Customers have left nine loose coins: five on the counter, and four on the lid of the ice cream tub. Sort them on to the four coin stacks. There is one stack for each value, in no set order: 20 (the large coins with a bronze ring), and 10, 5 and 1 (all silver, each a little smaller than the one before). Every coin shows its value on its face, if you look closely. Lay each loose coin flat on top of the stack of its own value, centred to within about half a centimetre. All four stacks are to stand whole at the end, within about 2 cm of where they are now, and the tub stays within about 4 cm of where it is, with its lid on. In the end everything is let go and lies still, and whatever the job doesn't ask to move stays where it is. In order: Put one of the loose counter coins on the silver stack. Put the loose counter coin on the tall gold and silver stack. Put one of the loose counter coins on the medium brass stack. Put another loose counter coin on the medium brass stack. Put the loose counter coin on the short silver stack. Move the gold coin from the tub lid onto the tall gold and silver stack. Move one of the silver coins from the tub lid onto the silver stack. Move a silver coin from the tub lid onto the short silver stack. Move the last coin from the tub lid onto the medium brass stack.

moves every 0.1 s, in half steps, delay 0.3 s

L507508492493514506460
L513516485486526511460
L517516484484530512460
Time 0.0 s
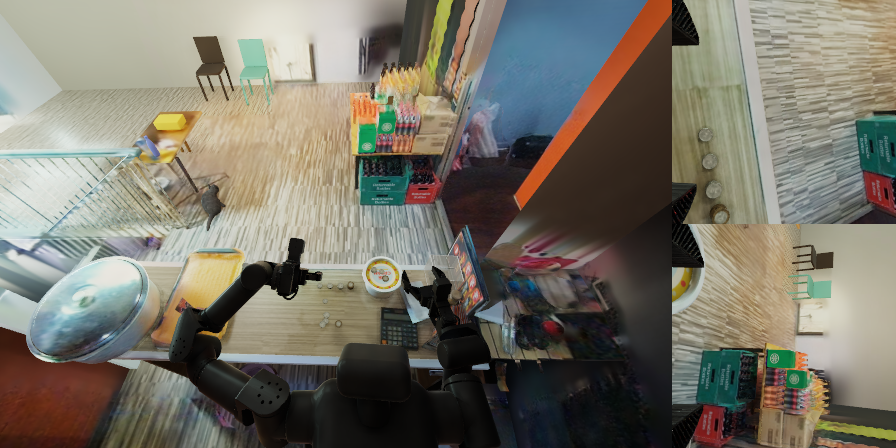C551 R572732383487525596599499514106e585763262 L463737382510583555598501480105e397703303

L515516485484530512460e520462535
L514516487484528514463e520456535
L512514487485528515473
L517516484484530514485
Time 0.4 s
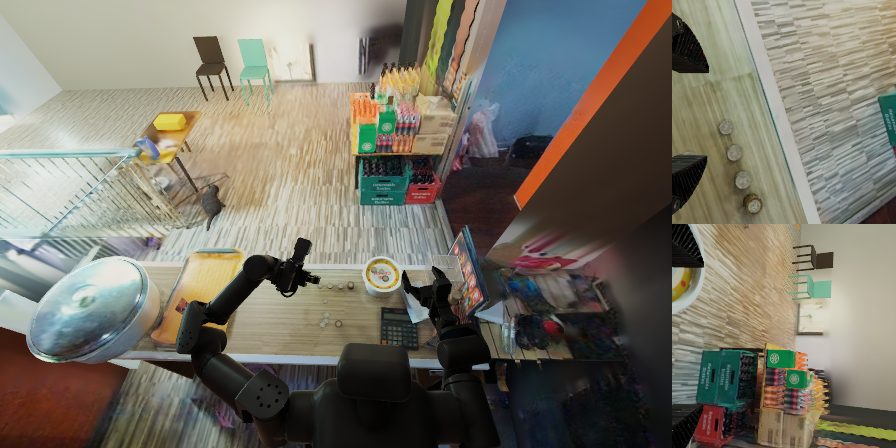C551 R572732383487525596599499514106e585763262 L466741378514589544592505462064e400701308

L515518485484530512495
L513518485484530512500e536460535
L515518485483530514500e533432532
L510512488485530515500
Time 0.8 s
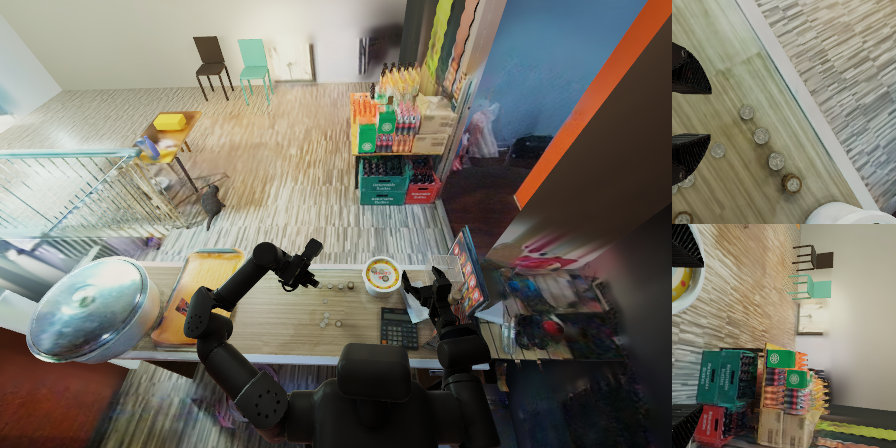C551 R572732383487525596599499514106e585763262 L469744374513594531581508442033e406694316

L510510488487530515500
L505510487487530515500
L505510487489528515500e537434511
L504508489492522512500
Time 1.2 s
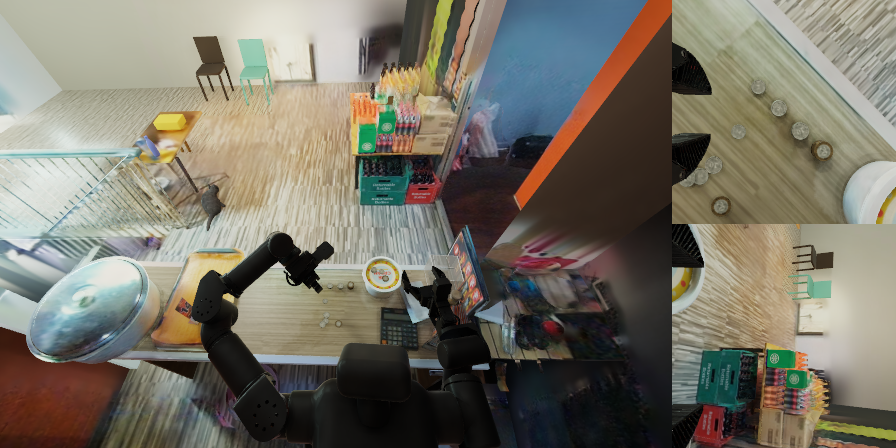C551 R572732383487525596599499514106e585763262 L473749371511598516566505425033e413682322

L501504496497510507500
L503504495495508505500
L505506493493510506500e517474503
L507506492495512505500e517474503
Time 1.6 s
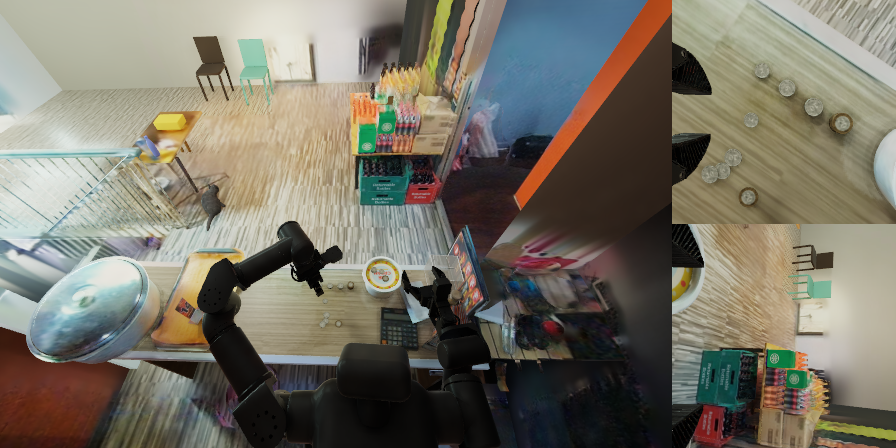C551 R572732383487525596599499514106e585763262 L474750368505600507552503415033e419671324

L501506496495512505500
L503506495495512505500
L505506493497510505500
L503504495e510476498
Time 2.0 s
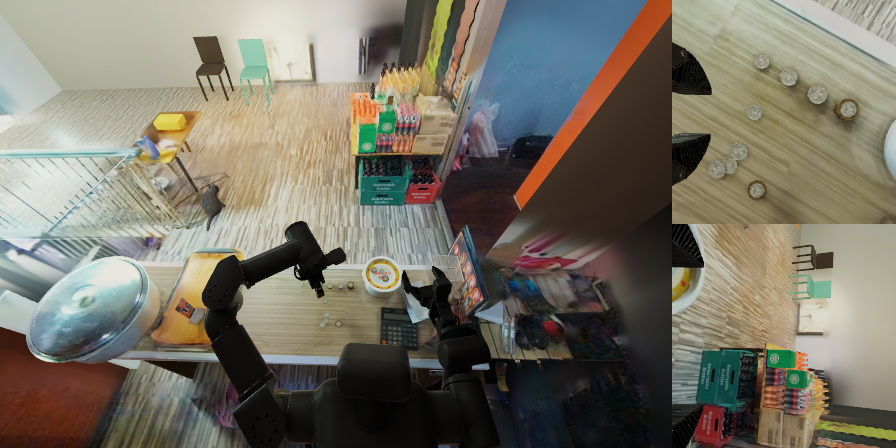C551 R572732383487525596599499514106e585763262 L475752367503600502546501411033e422668325

Le507476494
L496498501
hold
hold
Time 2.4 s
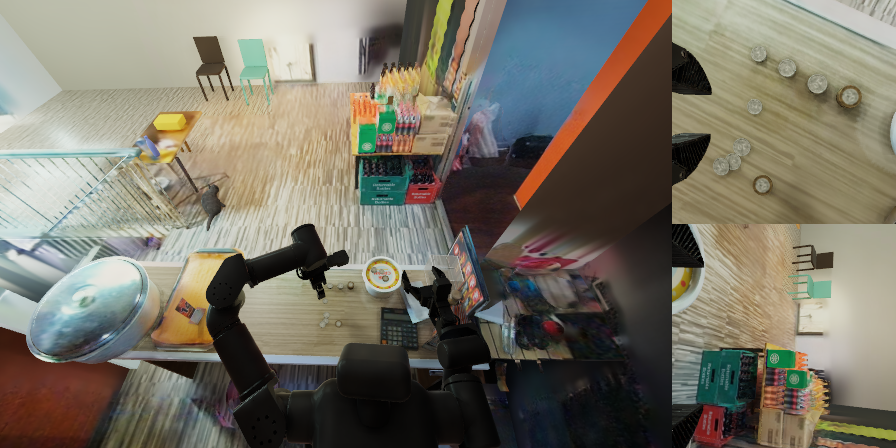C551 R572732383487525596599499514106e585763262 L476752366501600500541500409033e424666325

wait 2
L503514503
L508528509500502500500
L508556510498504500500
L511574512498506500500e521508514
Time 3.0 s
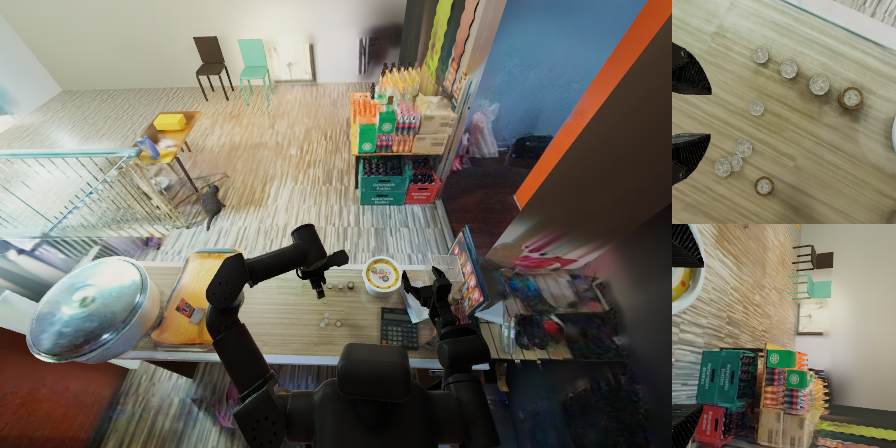C551 R572732383487525596599499514106e585763262 L476753366500600500541500409033e425665325

L508588509498506500500e524512515
L502588510500506502500
L502576508
L504562501498504500500
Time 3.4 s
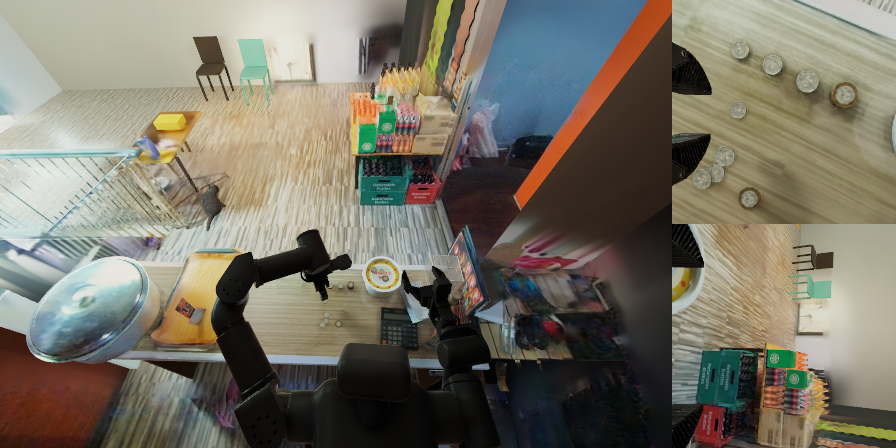C551 R572732383487525596599499514106e585763262 L479764369501600500538500407033e427668328

L503542505
L500530502498502500500
L500518502
L500510500
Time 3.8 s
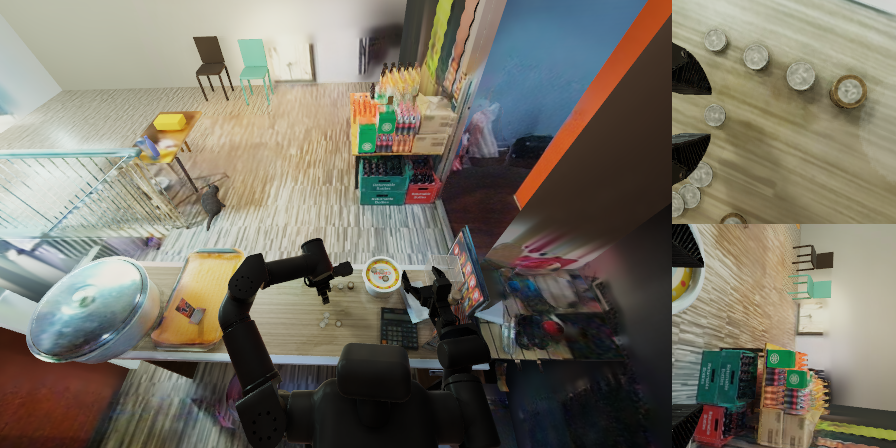C551 R572732383487525596599499514106e585763262 L480778371501600501534500406033e430673330

L500506500e506494501
Le506492501
L497500503
hold
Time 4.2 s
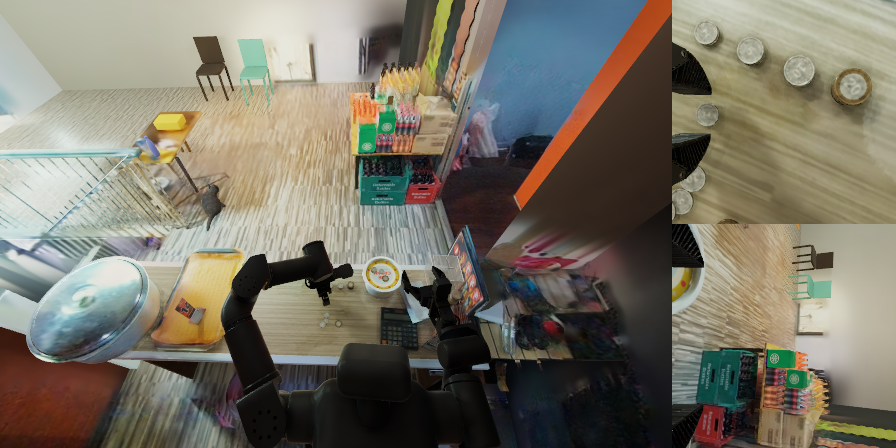C551 R572732383487525596599499514106e585763262 L480781370501600500534500406033e431675331

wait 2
L500506502
L500512500
L500516498
L500514498
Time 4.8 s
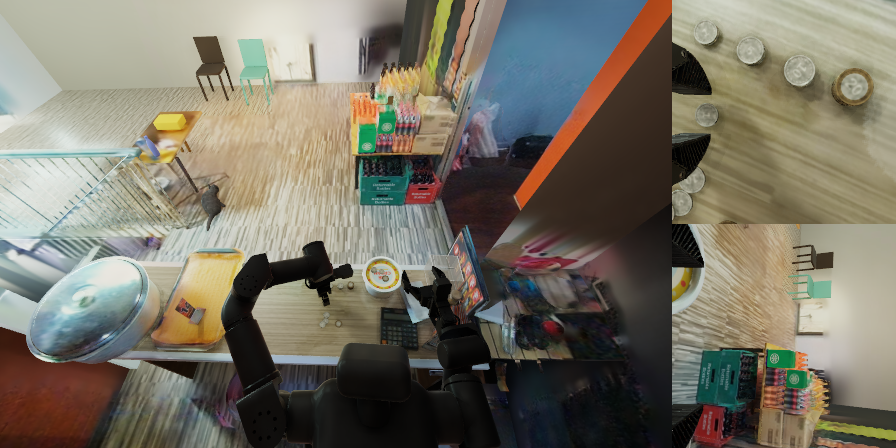C551 R572732383487525596599499514106e585763262 L480782371501600500534500406033e431674331

L500512500
L500512500
L500512500
L500510500
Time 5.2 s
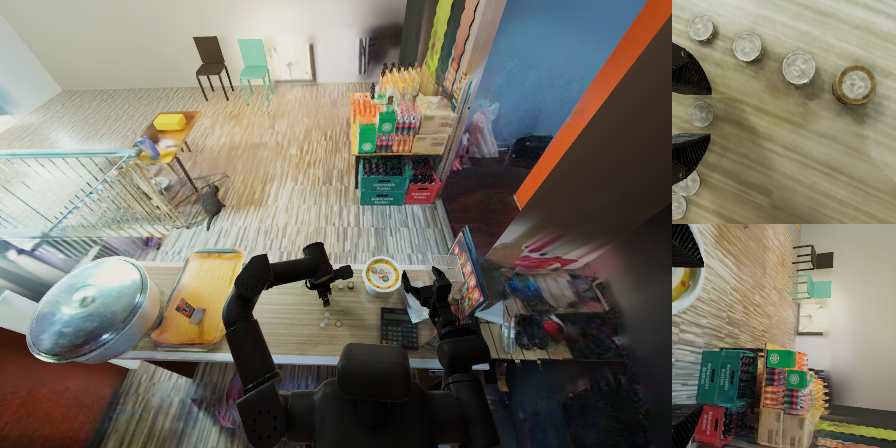C551 R572732383487525596599499514106e585763262 L480784371501600500534500406033e432676331

L498506500500502502484
L498504500500502502484
L500502498500500500488
L500504498500500500495
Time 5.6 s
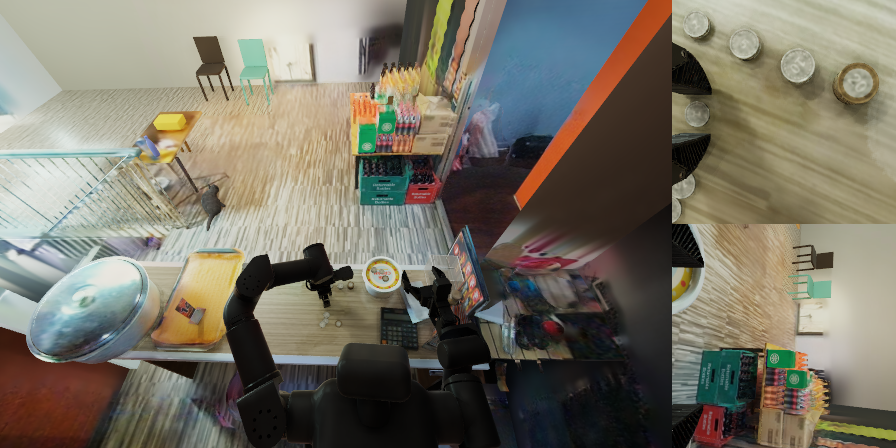C551 R572732383487525596599499514106e585763262 L480786371500600500534500406031e432677332

L500504498500500500495
L500504498500500500495
L500504498500500500505
L500504498
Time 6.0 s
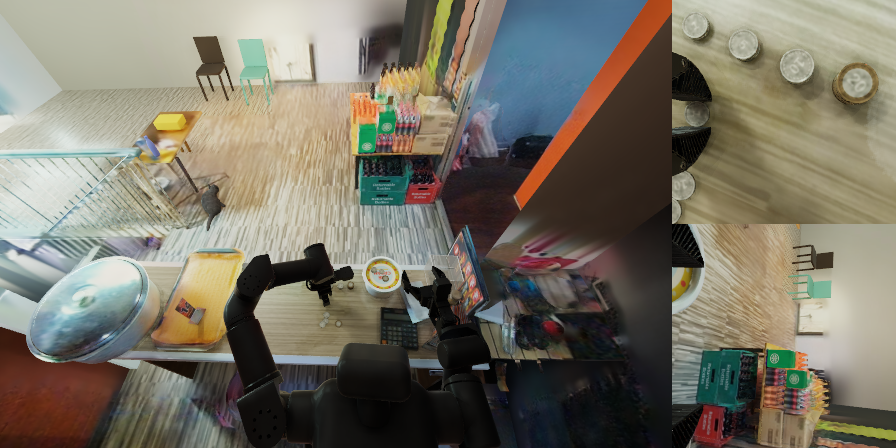C551 R572732383487525596599499514106e585763262 L480786371500600500533500406022e432676332

L500504498
L500504498
L500504498
L500504498
L500504498
L500504498
L500504498
L500504498
L500504498
L500504498
L500504498
L500496498
L500490498
L492484518
L486480538
L478480560
L476482569
L474492563
L478502552
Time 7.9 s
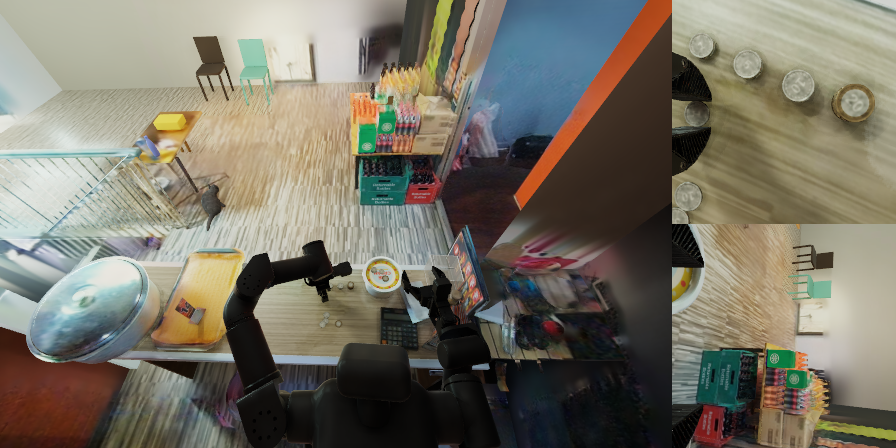C551 R572732383487525596599499514106e585763262 L478783376501600500533500406022e433675332

L486508532
L490512519
L494510509
L497508505
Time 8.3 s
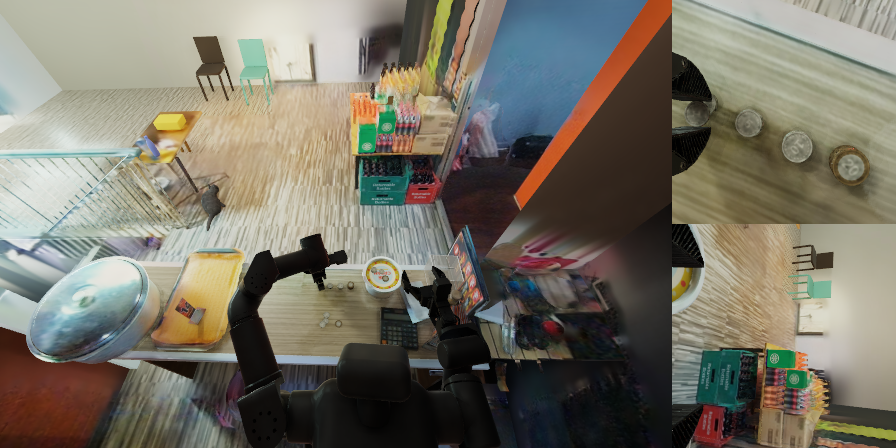C551 R572732383487525596599499514106e585763262 L474781387500600501533500406022e436674333

L500504502
hold
hold
hold
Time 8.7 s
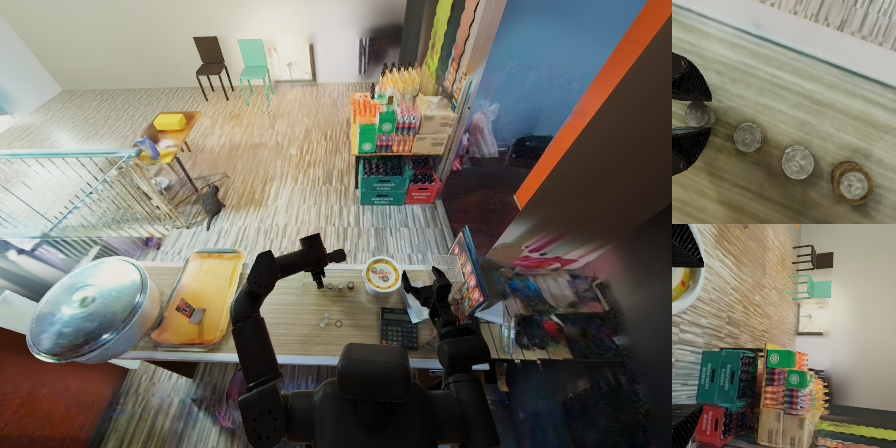C551 R572732383487525596599499514106e585763262 L473782389500600501533500406022e437676333

L500504498
L501506496
L502508498
L502508498
L502506498
hold
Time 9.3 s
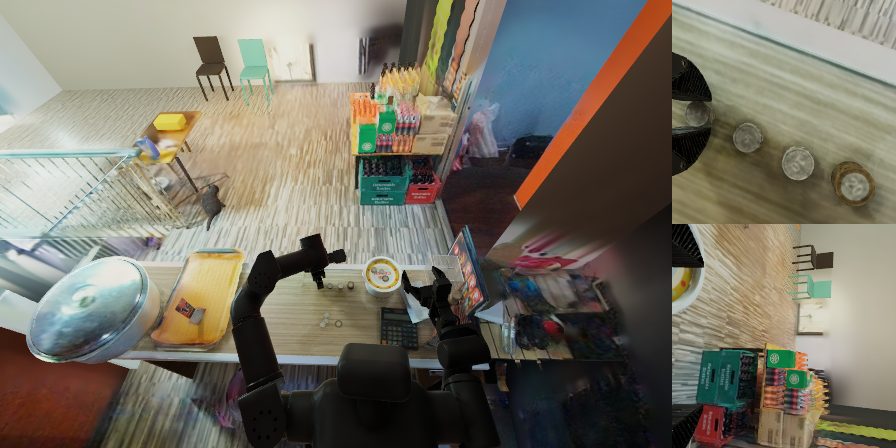C551 R572732383487525596599499514106e585763262 L473783389500600501533501406022e437676333

L502500500498500500514
L502500500498500500507
hold
hold
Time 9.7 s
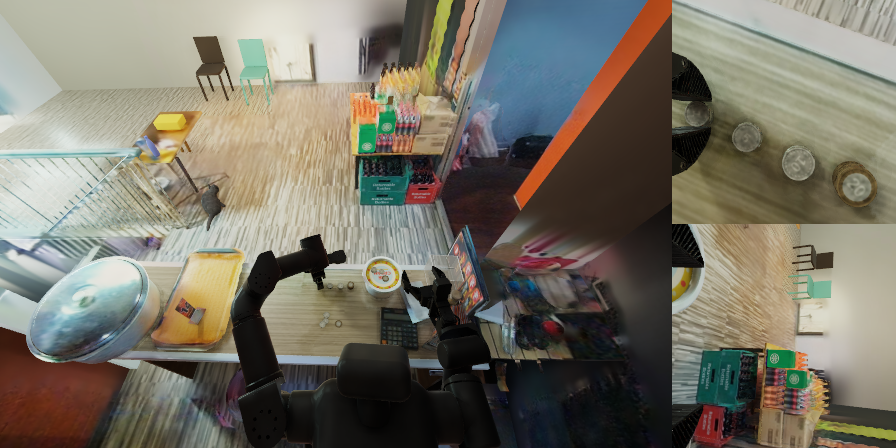C551 R572732383487525596599499514106e585763262 L473784389500600500533500406023e437676333

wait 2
L500492500
L500484500
L508470482502504500510
L519460463500506500510
L537464433500508498508
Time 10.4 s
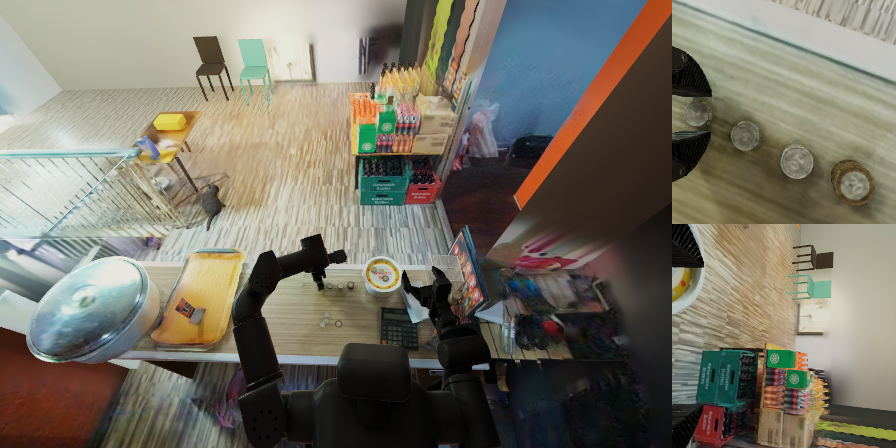C551 R572732383487525596599499514106e585763262 L473783389500600500533500406029e438676333

L549472412502510498500
L552492399500510498500
L554504400500510498500
L551516401498512498500
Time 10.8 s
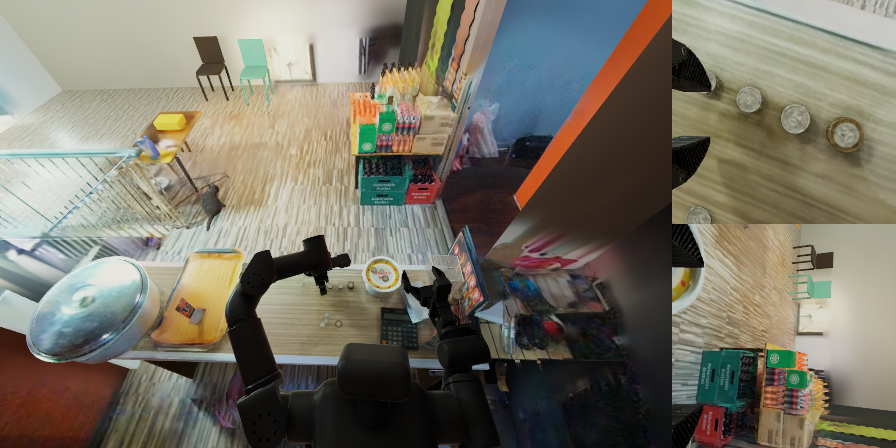C551 R572732383487525596599499514106e585763262 L478777379499600500529500404038e435672332

L547520406498512498500
L539518422498510500500
L531514436498510500500
L522510459500508500500
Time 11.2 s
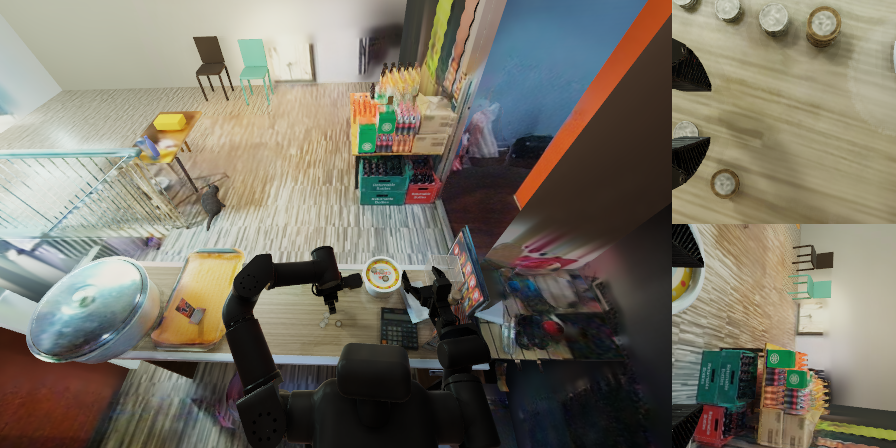C551 R572732383487525596599499514106e585763262 L488779359500600501523501403038e433672331

L516508470
L510504481
L508500488
L505498495
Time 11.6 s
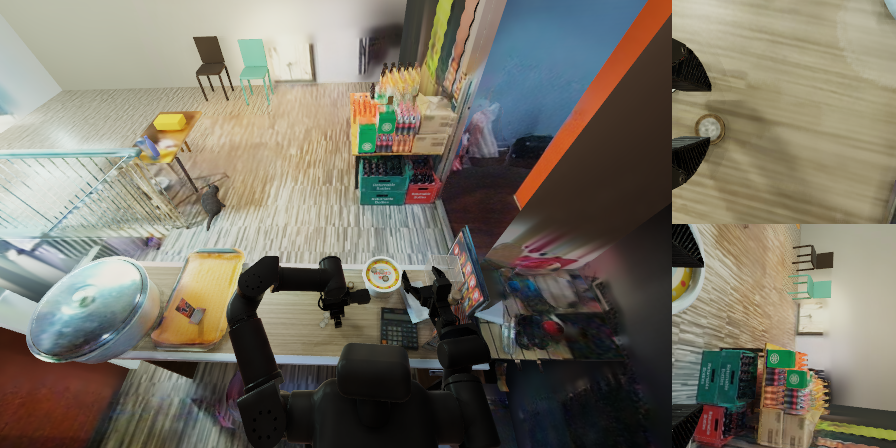C551 R572732383487525596599499514106e585763262 L493782348500600500517500402038e435674332

L503498497
hold
hold
hold
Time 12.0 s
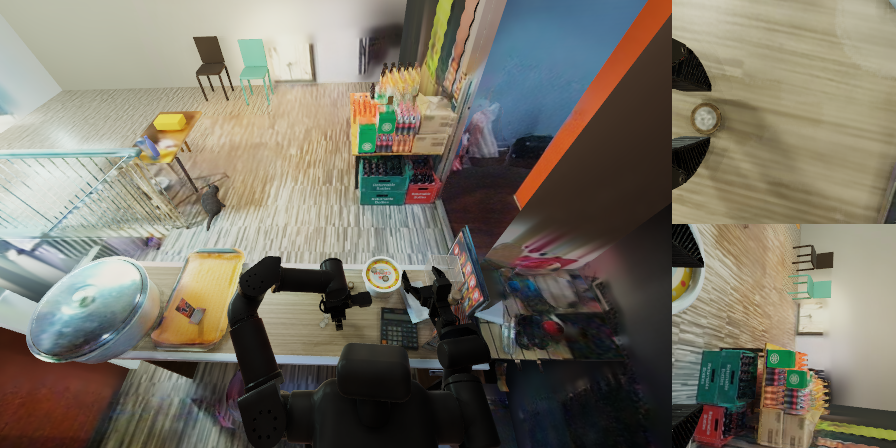C551 R572732383487525596599499514106e585763262 L494782346500600500517500401039e436675333

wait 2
L502508498
L501516494500502500500
L500518492
L497516497
L498512500
L496510501
L497506503500500500485
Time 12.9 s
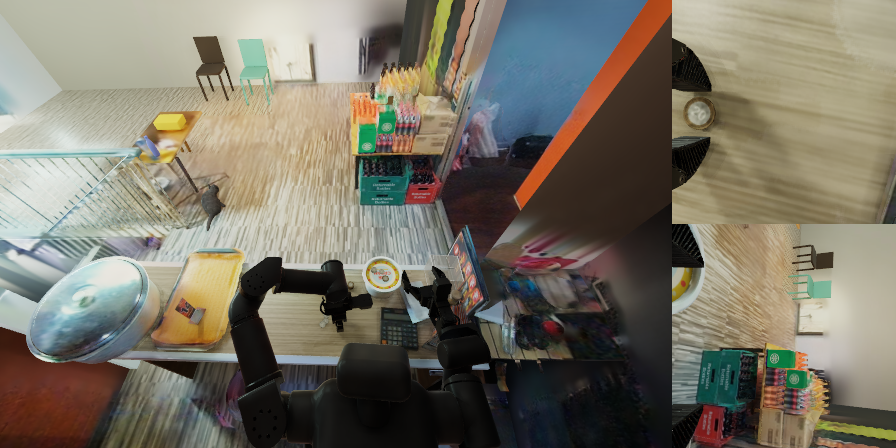C551 R572732383487525596599499514106e585763262 L495785345500600500516500401039e436676333

L496504501500500500485
L498502500500500500489
L498502498500500500495
L498502498500500500495
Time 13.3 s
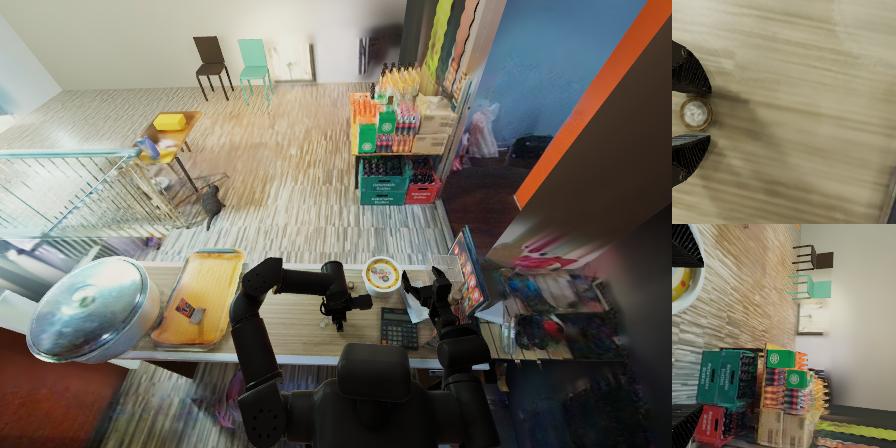C551 R572732383487525596599499514106e585763262 L495786345500600500516500401032e436677333

L498502498500500500495
L498496498498500500505
L498488498
L503480526
L514476546
L524470577
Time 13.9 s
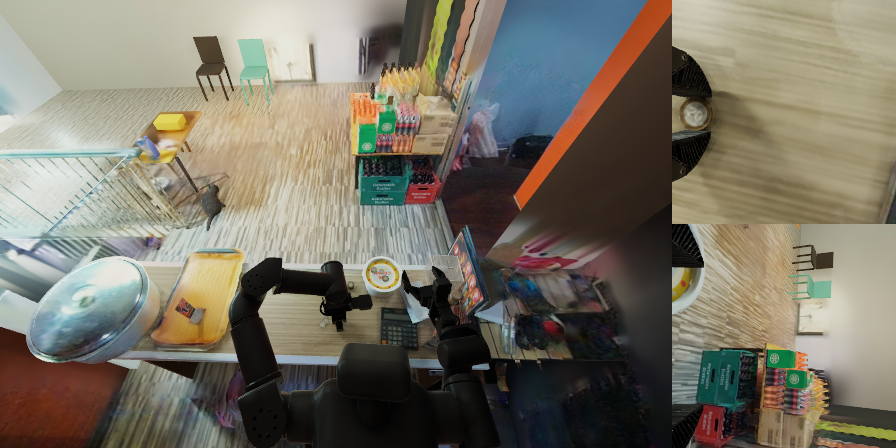C551 R572732383487525596599499514106e585763262 L495785345501600499516499401029e437677333

L530464592
L532464602
L530468604
L528484600
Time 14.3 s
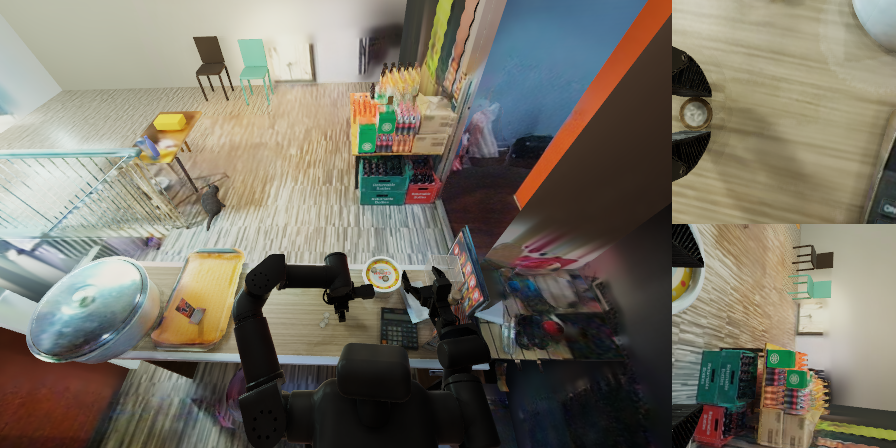C551 R572732383487525596599499514106e585763262 L499780355501600498515498401029e441674334

L525496597
L518510576
L513518561
L506520540e524536507
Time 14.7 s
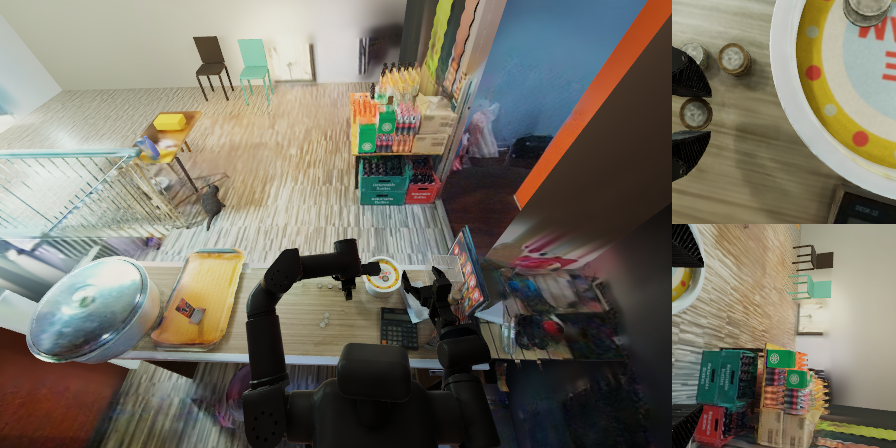C551 R572732383487525596599499514106e585763262 L506775375501600499515499401029e453672335

L502518526e511534506
L504514509
L504506507
L503502503
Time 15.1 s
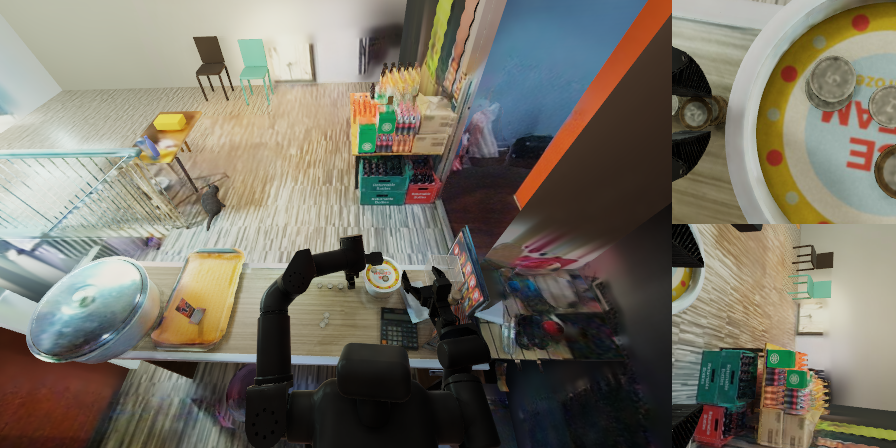C551 R572732383487525596599499514106e585763262 L509777387500600500515500401029e461676336

hold
hold
hold
hold
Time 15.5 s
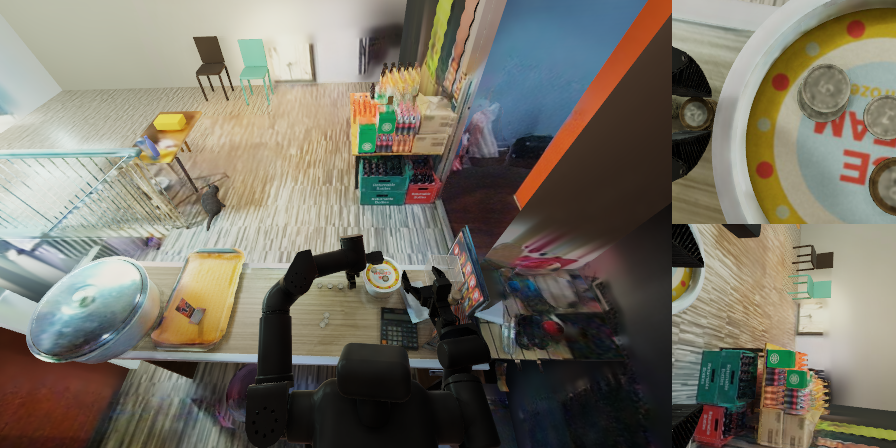C551 R572732383487525596599499514106e585763262 L509779388501600499516499401029e462678337

L498506500
L498510498
L498508498
hold
L500500500502498502514
L500500500502498502508
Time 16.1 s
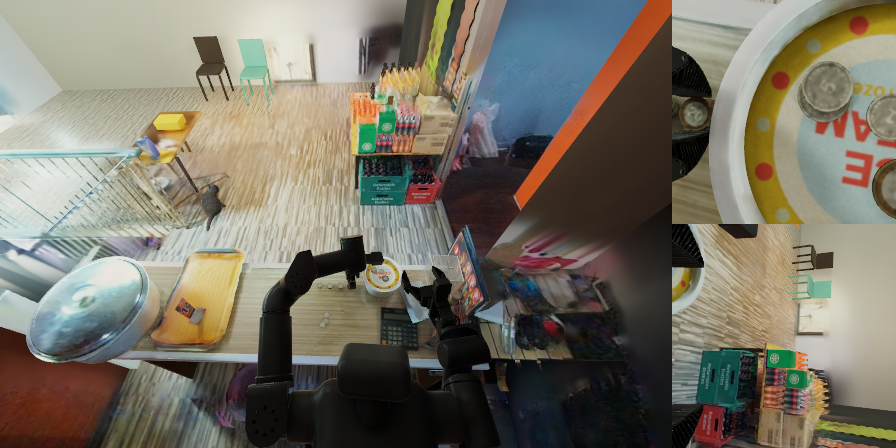C551 R572732383487525596599499514106e585763262 L509780387501600499516499401029e462679337

L503500497498500500505
hold
Le492506502
Le490506502
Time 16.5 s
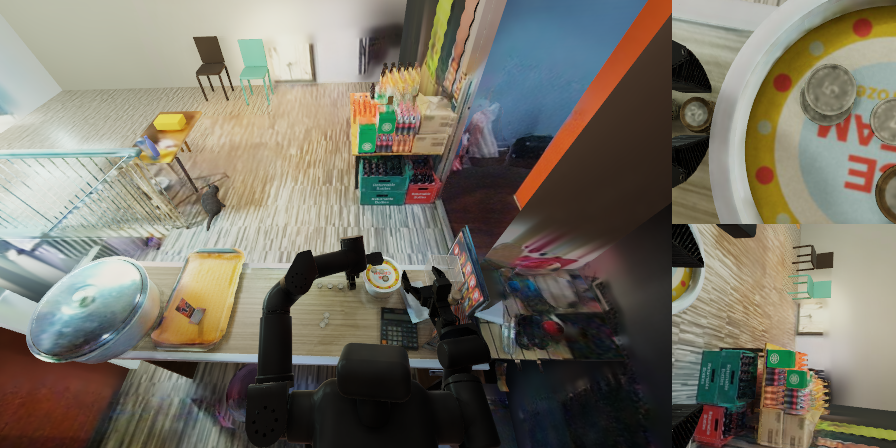C551 R572732383487525596599499514106e585763262 L509780388500600500517500401036e462679337

L499492496
L500484498
L486480484503492495500
L475480469504484491500
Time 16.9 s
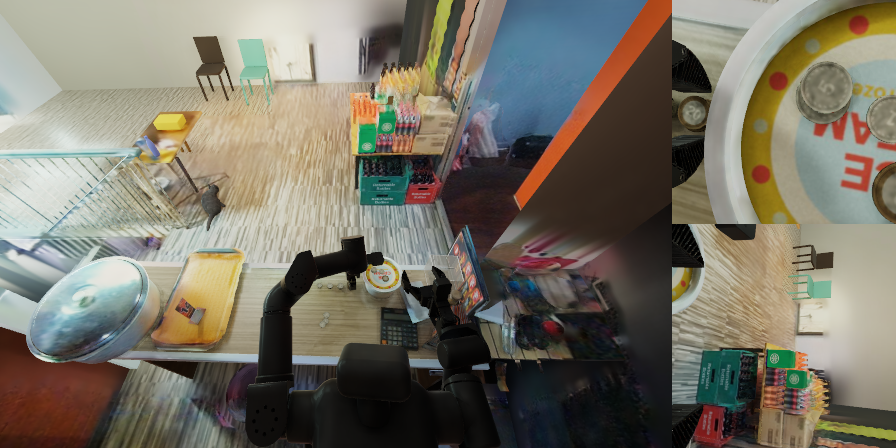C551 R572732383487525596599499514106e585763262 L509780388499600500516500401036e462680337

L456486448503476487500
L451492433505474485500
L447502423503474485500
L451508423503474485500
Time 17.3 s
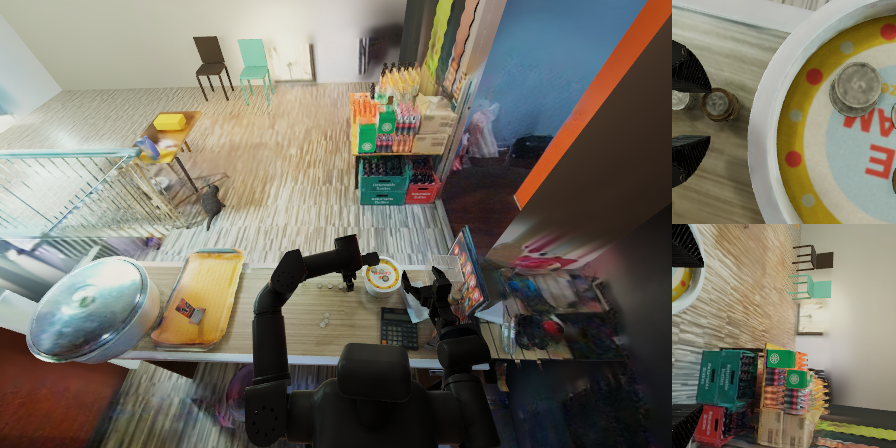C551 R572732383487525596599499514106e585763262 L505777383503600503525502403036e452680336

L450516427503474485500
L449518433503474485500e397516446
L460516445503474487500e415506448
L462514457504476491500
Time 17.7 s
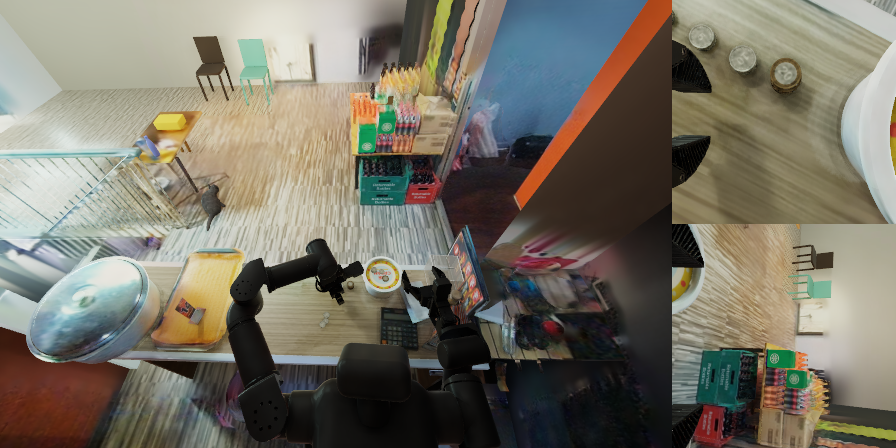C551 R572732383487525596599499514106e585763262 L494778369512599509544503410036e428687331

L477510468502482491500
L484510475501488494500
L491506486501494496500
L494504489
